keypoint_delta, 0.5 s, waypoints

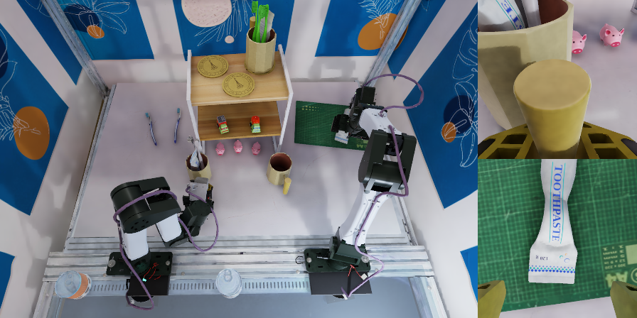R 407 888 633, 12 91 40, 96 0 -29, 76. L -133 916 415, 12 32 94, 99 1 -13, 19. Camera 960, -1 87 50, 100 1 0

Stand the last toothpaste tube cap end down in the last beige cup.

R500500500496500502504500499 L495452478482499502520500497
